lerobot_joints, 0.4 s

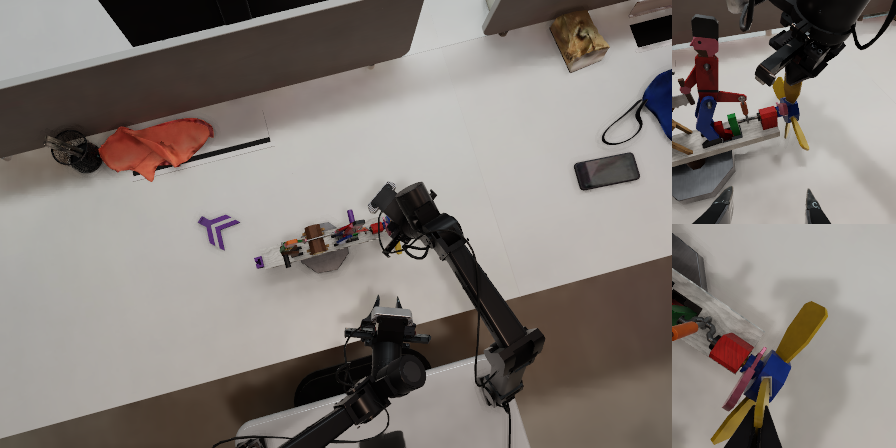R joints 16 112 109 -65 -5 -18, 436 -160 167, 30 18 -94, 58 -82 2, 3. L joints -72 96 76 -17 -46 -27, 266 -83 232, 85 -30 -44, -34 -94 0, 38. Camera 277 27 1353, 16 -4 -99, -26 -97 0
{"right_j1.pos": 15.6, "right_j2.pos": 112.2, "right_j3.pos": 108.5, "right_j4.pos": -64.8, "right_j5.pos": -5.1, "right_j6.pos": -18.2, "right_grip.pos": 4, "left_j1.pos": -71.9, "left_j2.pos": 96.1, "left_j3.pos": 76.5, "left_j4.pos": -16.8, "left_j5.pos": -46.3, "left_j6.pos": -27.0, "left_grip.pos": 43}

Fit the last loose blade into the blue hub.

{"right_j1.pos": 15.7, "right_j2.pos": 112.4, "right_j3.pos": 108.5, "right_j4.pos": -64.8, "right_j5.pos": -5.0, "right_j6.pos": -18.2, "right_grip.pos": 19, "left_j1.pos": -71.9, "left_j2.pos": 96.1, "left_j3.pos": 76.5, "left_j4.pos": -16.8, "left_j5.pos": -46.3, "left_j6.pos": -27.0, "left_grip.pos": 45}
